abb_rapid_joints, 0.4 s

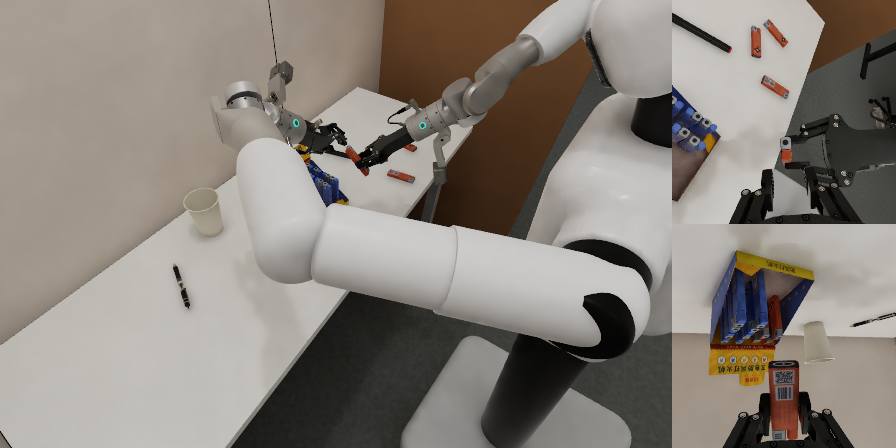R joints 111 46 -119 -119 -62 -8 37, 477 -49 191, 66 43 -62, -49 87 8, 25. L joints -103 28 104 -60 -98 57 -47, 510 3 249, -10 -76 -64, -66 -43 61, 29. Camera 64 535 750, 44 -51 -74, -77 -64 -1
T_ROB_R: MoveAbsJ [111.4,46.5,-119.0,-118.8,-61.7,-7.8,36.7], vmax, fine, tool0;
T_ROB_R: g_MoveTo 24.5;
T_ROB_L: MoveAbsJ [-102.9,27.6,104.1,-59.7,-98.3,57.0,-47.3], vmax, fine, tool0;
T_ROB_L: g_MoveTo 28.9;

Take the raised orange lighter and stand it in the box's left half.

T_ROB_R: MoveAbsJ [111.6,46.5,-118.6,-119.0,-61.8,-7.7,36.8], vmax, fine, tool0;
T_ROB_R: g_MoveTo 0.0;
T_ROB_L: MoveAbsJ [-103.0,27.6,104.1,-59.6,-98.4,57.0,-47.3], vmax, fine, tool0;
T_ROB_L: g_MoveTo 30.2;
